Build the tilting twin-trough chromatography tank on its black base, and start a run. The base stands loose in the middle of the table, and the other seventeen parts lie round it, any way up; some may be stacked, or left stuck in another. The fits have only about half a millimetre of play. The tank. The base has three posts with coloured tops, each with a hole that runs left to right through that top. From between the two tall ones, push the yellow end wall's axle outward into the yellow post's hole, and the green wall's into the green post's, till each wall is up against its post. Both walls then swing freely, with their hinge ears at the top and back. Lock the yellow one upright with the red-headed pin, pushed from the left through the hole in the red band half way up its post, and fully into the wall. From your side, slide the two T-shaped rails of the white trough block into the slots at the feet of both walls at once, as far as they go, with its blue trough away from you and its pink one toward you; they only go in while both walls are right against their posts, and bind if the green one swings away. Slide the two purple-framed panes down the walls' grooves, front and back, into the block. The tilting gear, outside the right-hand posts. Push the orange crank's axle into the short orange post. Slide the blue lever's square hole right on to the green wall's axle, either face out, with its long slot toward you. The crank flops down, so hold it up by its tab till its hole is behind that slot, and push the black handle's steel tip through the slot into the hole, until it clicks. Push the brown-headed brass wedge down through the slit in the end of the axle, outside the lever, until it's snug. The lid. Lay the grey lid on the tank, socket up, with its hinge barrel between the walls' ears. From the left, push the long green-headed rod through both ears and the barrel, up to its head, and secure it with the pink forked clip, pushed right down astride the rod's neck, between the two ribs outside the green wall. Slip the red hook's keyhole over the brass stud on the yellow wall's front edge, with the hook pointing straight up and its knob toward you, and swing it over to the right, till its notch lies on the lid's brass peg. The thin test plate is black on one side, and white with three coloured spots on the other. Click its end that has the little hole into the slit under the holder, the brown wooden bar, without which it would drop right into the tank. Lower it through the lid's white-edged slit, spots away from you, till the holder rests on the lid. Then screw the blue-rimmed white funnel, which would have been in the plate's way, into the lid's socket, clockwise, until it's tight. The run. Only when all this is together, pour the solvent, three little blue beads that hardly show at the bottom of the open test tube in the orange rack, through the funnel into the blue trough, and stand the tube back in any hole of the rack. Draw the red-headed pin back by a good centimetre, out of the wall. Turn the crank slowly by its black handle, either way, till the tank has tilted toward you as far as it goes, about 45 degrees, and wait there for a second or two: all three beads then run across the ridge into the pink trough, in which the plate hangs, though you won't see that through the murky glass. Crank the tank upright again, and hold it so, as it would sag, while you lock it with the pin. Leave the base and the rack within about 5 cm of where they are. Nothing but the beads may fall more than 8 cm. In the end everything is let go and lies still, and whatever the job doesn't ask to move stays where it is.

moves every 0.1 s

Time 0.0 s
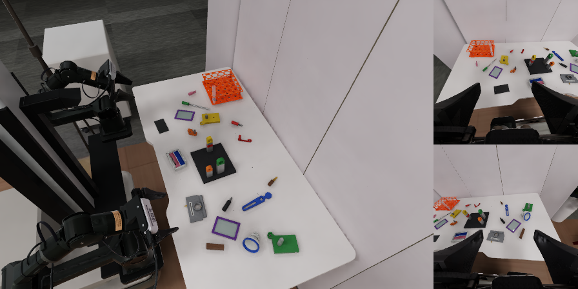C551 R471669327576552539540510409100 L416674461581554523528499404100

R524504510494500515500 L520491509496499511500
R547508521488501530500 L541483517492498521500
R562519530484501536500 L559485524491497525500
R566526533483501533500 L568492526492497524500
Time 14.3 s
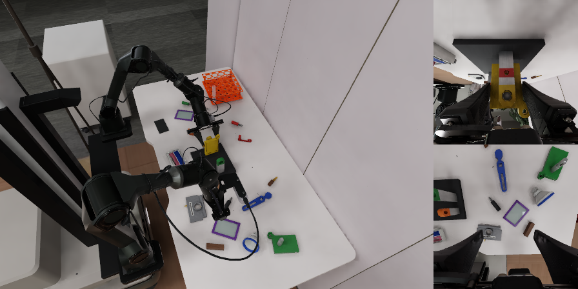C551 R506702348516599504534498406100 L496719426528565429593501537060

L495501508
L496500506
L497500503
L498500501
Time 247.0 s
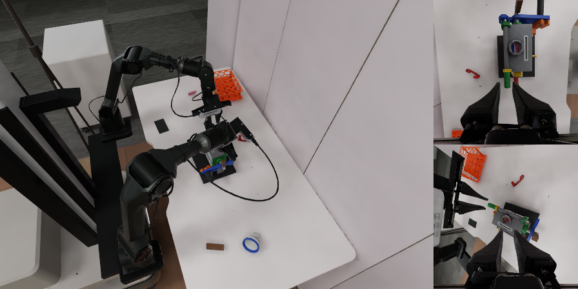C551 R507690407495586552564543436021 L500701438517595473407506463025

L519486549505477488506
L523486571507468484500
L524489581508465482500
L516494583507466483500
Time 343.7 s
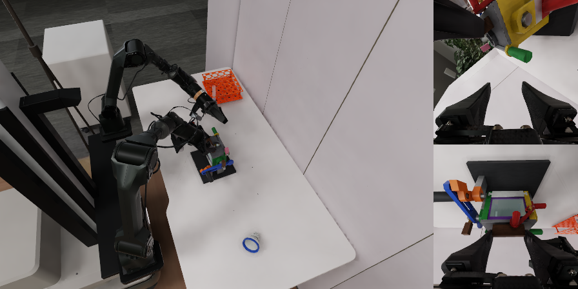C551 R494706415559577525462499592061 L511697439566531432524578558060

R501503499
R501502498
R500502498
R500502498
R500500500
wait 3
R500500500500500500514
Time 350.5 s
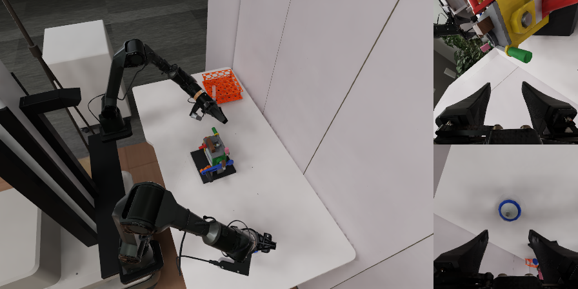C551 R529716321524588541406510532080 L511697439566531432524578558060

R495530483510527515500
R498519489505515508500
R502508493501507503500
R502505494500504501500
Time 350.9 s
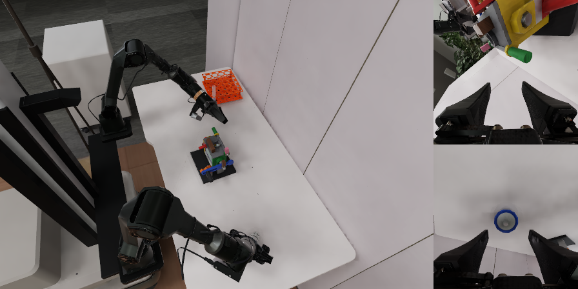C551 R527721319522587543412499547080 L511697439566531432524578558060

R502505495500503501500
R502505495500503501500
R502504496
R502502497
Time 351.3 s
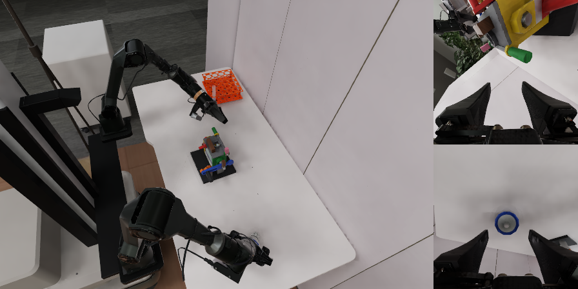C551 R527722319522588543413498549080 L511697439566531432524578558060

R502501498
hold
hold
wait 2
R504507504
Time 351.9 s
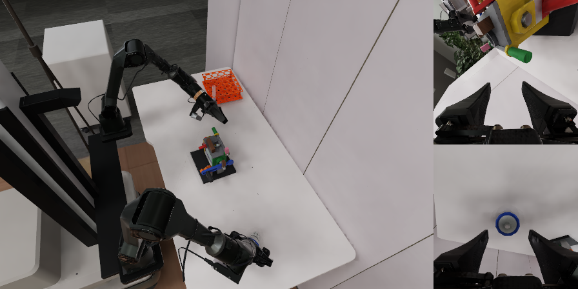C551 R527723318522588542413498550080 L511697439566531432524578558060

R505514508
R505515509
R504514510
R503512510499497499500
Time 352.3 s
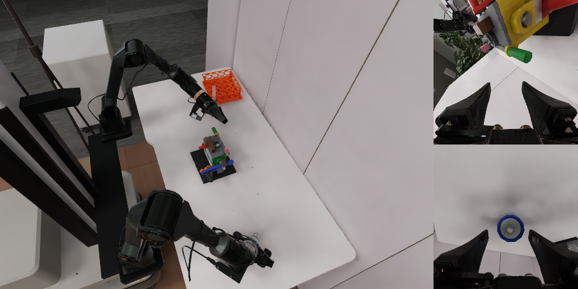C551 R530727319524588542415498552080 L511697439566531432524578558060

R501512510500497499500
R501510509500497499500
R499508507
R498508507
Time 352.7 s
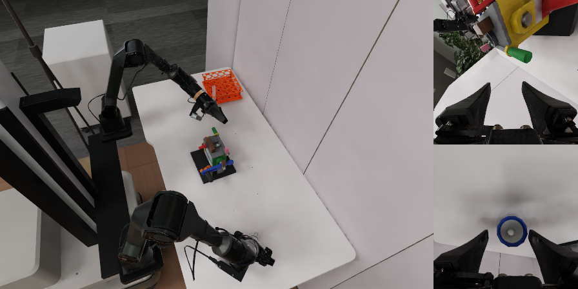C551 R531730321525587542414499552080 L511697439566531432524578558060

R498509507
R498510508
R498507507
R497504506
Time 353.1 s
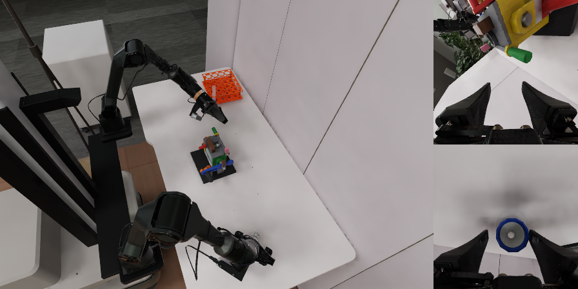C551 R532732322524587542414499552080 L511697439566531432524578558060

R496502505
R496502505
R496502504
R496502504
R496502503
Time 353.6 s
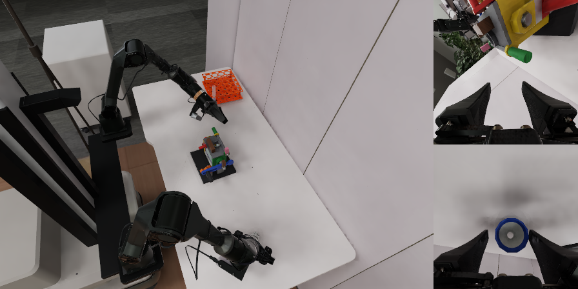C551 R531732322524587542414499551080 L511697439566531432524578558060

R497501503
R498501502
hold
hold
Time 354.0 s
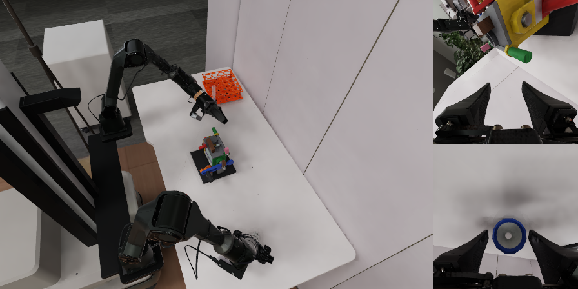C551 R531733323523588542413499550080 L511697439566531432524578558060

R500500500499500500460
R501500499499500500460
R500500499500500500460
R500499499500500500460
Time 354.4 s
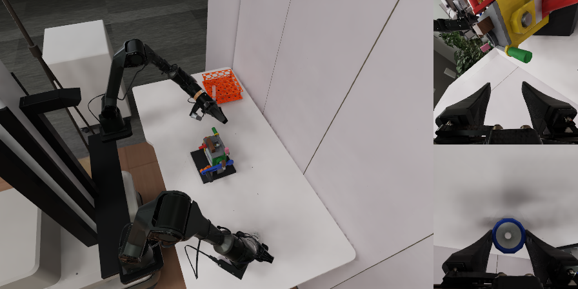C551 R531733323523588542413499550060 L511697439566531432524578558060

R500499499500500500460
R500500499500500500460
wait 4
R501488500 L507494516500499500500
R501476500 L514488531
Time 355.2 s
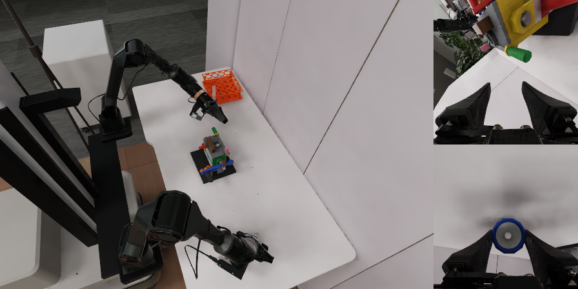C551 R530732323523588542413499550060 L512696441566531432524578558060

R511455502499497492490 L513489528
R521438505498494484490 L508492517
R525436517495481477490 L502497505
R523441529492470474490 L501498499
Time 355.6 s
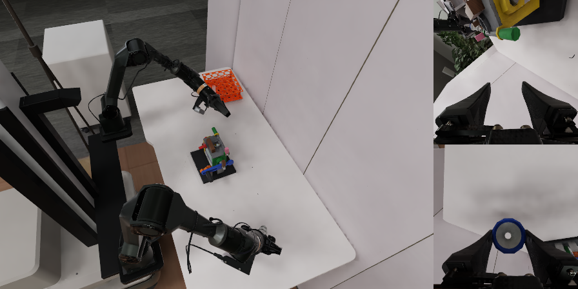C551 R537716324533585541410515540060 L514694447567531433523578558060

R516452540490460474490 L501498500
R510460544489456475490 L501497500
R506465546489455476490 L501497500
R503467546489454475490
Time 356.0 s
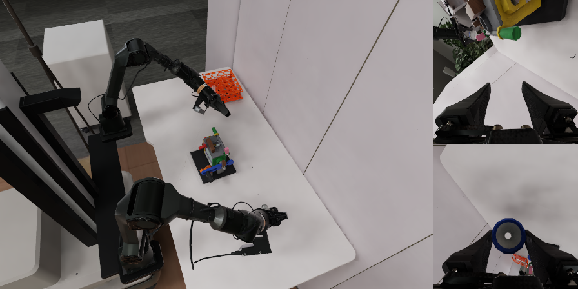C551 R542706336534582547408538500060 L514694447567531432523578558060

R501468547489454475490
R499468547489455474490
R496469547490455474490
R493471547490455474490
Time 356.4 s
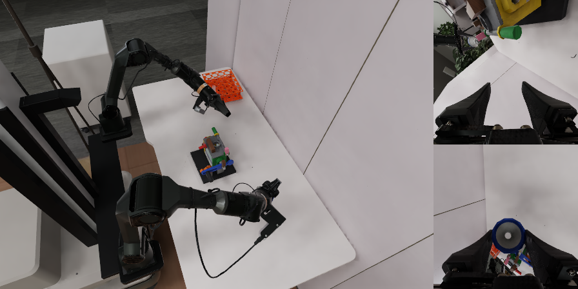C551 R543697352529579554438558448060 L514694447567531432523578558060

R490471547491455473490
R488473547492455473490
R486474546492455473490
R484475546493455472490
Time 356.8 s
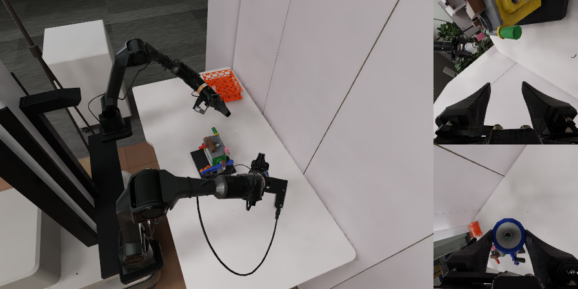C551 R540689368523577560488563423060 L514694447567531432523578558060

R482478545493455472490
R480479544494456472490
R477480543495456472490
R476480543496456472490
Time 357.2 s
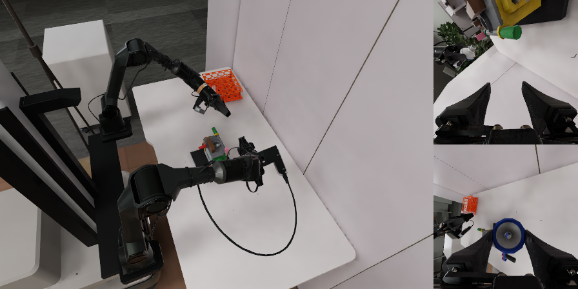C551 R534682384514575564544553428060 L514694447567531432523578558060

R473481542497456471490
R472481541498456471490
R469483540499456471490
R469483539500456471490
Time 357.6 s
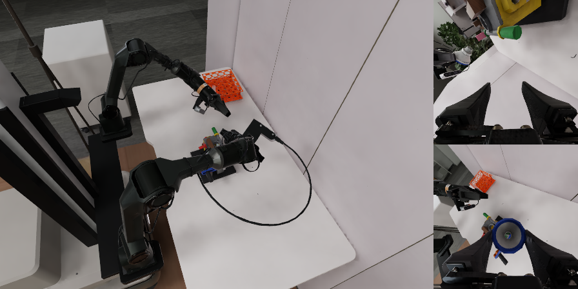C551 R524677398505574567585532459060 L514694447567531432523578558060

R466486538501455471490
R465487537501455471490
R462492536502455472490
R461496535502455474490
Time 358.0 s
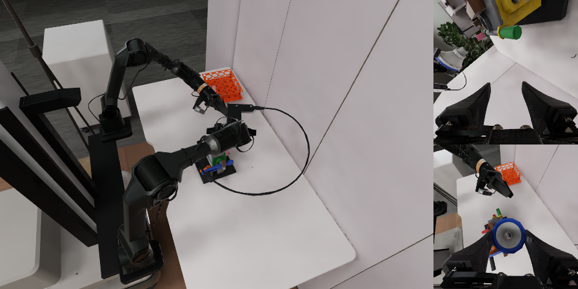C551 R512674411493574567600503507060 L514694447567531432523578558060

R465519528500461483490
R470539522496468491490
R480547514495480498490
R488543510496489502490
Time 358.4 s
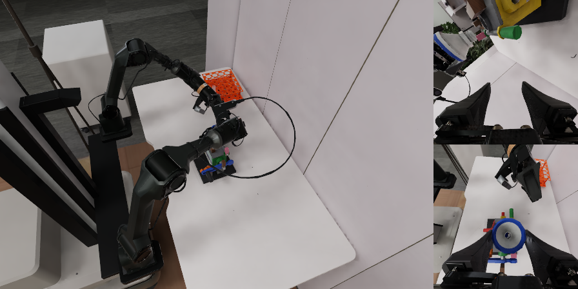C551 R503687418479577560592495538060 L514694447567531432523578558060

R494524506498496502490
R497509504
R498498504
R499495504
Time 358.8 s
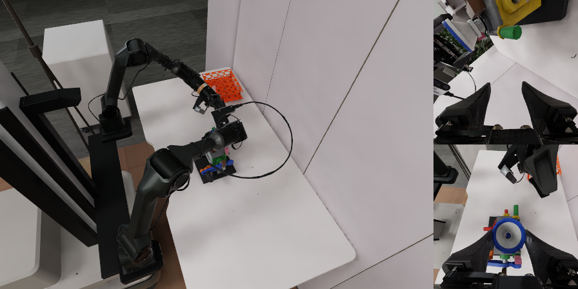C551 R501692418476579557591498541060 L514694447567531432523578558060

R499495504
R499495504
R500496503
R500496502
R500496502
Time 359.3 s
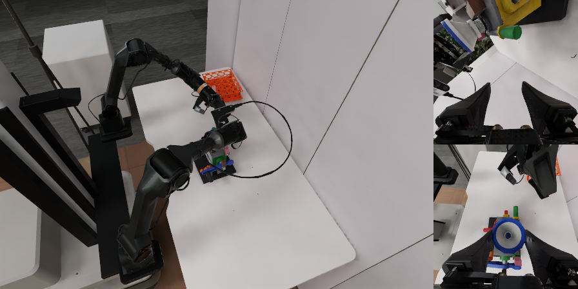C551 R501692419476578558591498541060 L514694447567531432523578558060

R500497501
R500498501
R500498500
R500498500
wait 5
R501500501
R501501501
R502502501
R502504501
R502506501
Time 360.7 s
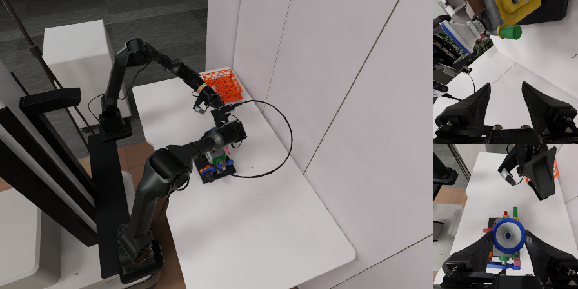C551 R501691419477578558591497541060 L514694447567531432523578558060

R502508500
R502508500
R501508500
R501508499
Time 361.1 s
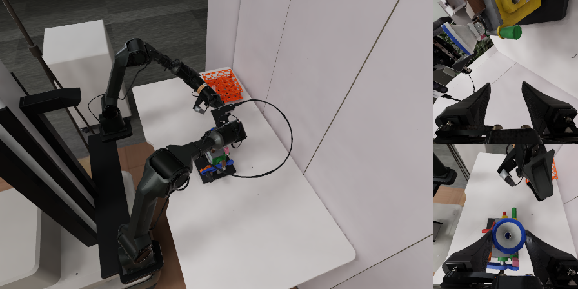C551 R502691420477577559591495541060 L514694447567531432523578558060

R501508499
R500508499
R500508499
R501507499
R501505499
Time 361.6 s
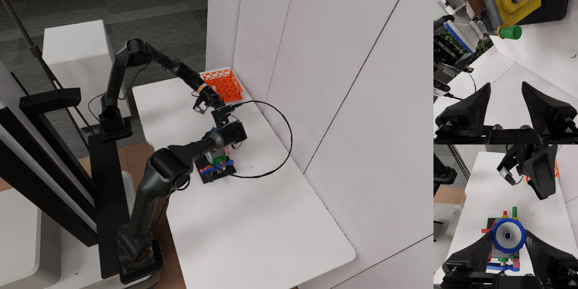C551 R502692420477578558591496541060 L514694447567531432523578558060

R500503499
hold
hold
hold
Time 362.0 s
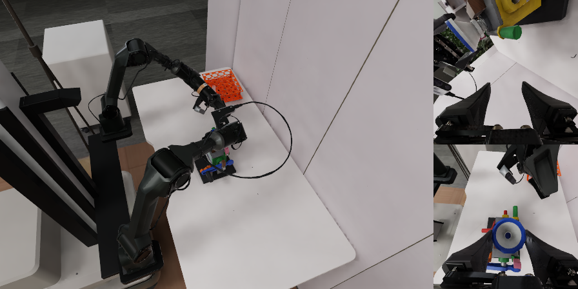C551 R501693419476578558591497541060 L514694447567531432523578558060

hold
R500502499
R501505499
R501507500
R500508500
R500507500
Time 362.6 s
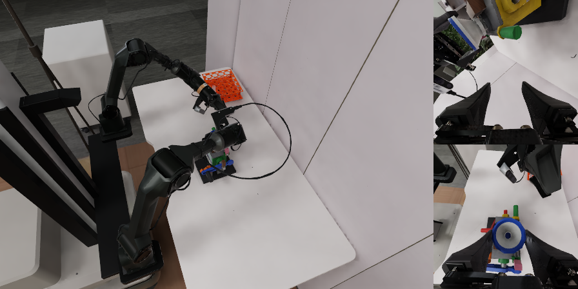C551 R501695419476578558591497541060 L514694447567531432523578558060

R500505500
R500504499
R500504499
R500503500
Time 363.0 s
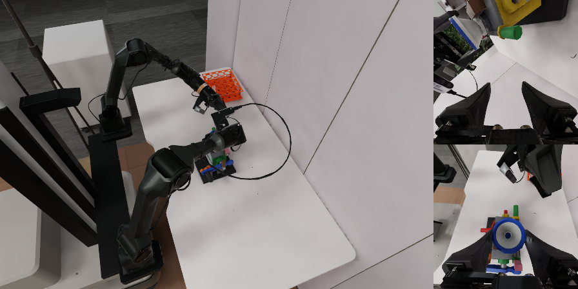C551 R501695419476577559591496541060 L514694447567531432523578558060

R500503499
R500503499
R500503499
R500500500
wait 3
R500499500500508501490
R500498501501515503490
R501498501501522503490
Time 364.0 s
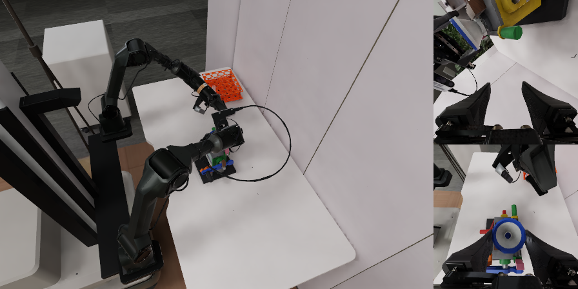C551 R502695419479577560594497535060 L514694447567531432523578558060

R501498501501523502490
R501499500501524500490
R501499500501524500490
R501499500501524500490
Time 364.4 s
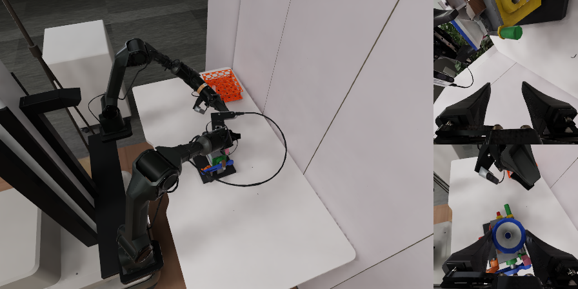C551 R503695419497576564600499506060 L514694447567531432523578558060

R501499500501524500490
R501499500501524500490
R501499501501524500490
R501498501501524500490
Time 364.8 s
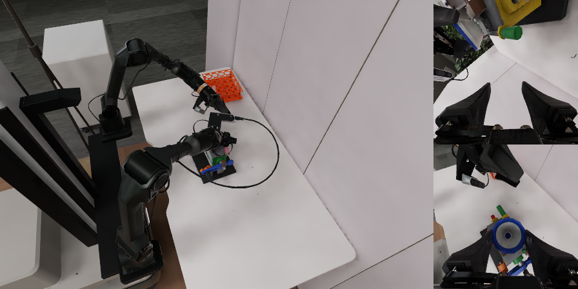C551 R503695419514576563598499479060 L514694447567531432523578558060

R501498500501524500490
R501498500501523500490
R500499500501523500490
R500499500501523500490
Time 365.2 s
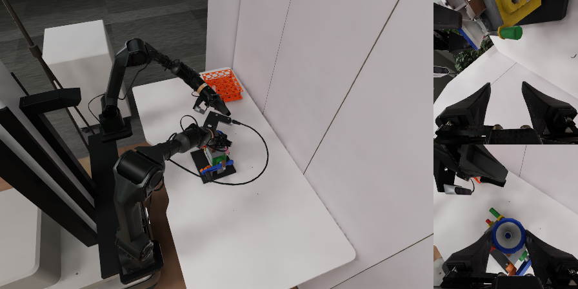C551 R504695419530576557589499454060 L514694447567531432523578558060

R500500499501524500490
R501500499500524500490
R501500499500524500490
R501500499500524500490
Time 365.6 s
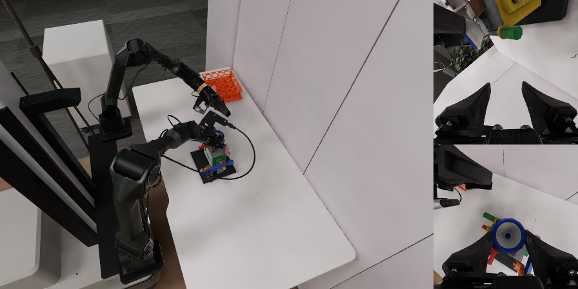C551 R504695418544576548574500432060 L514694447567531432523578558060

R501500498500524500490
R501500498500525500490
R501500498500525500490
R501500498500525500490
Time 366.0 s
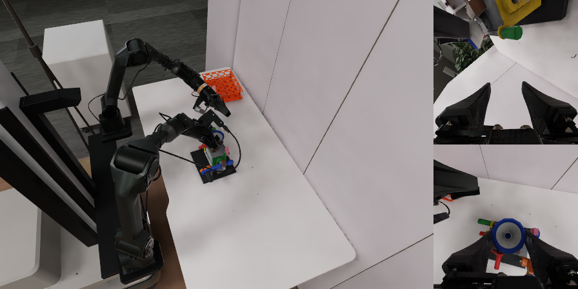C551 R504695417555576535554500416060 L514694447567531432523578558060

R501500498500525500490
R501500498499525500490
R501500498499525500490
R500500498500525500490
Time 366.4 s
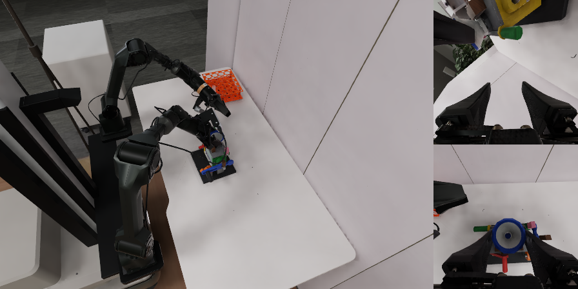C551 R504695417562576519529499404060 L514694447567531432523578558060

R500500497500525500490
R500500497500517500490
R500500498500510500490
R500500498500504500490
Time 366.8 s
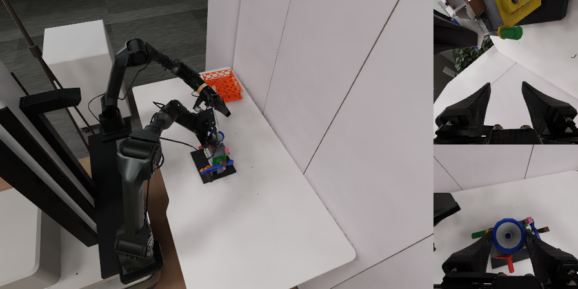C551 R504696416564576509513500401060 L514694447567531432523578558060

hold
hold
hold
R500500500500501500514
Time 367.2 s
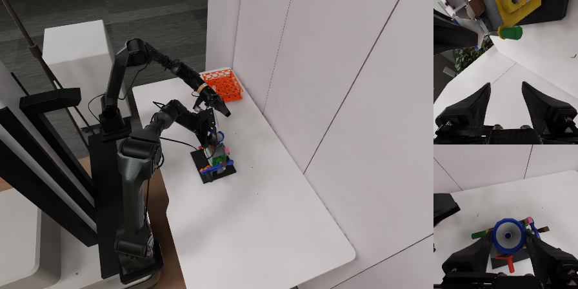C551 R504696416564576508512500401060 L514694447567531432523578558060

R500500500500501500513
R500500500500500500511
R500496500
R501494500
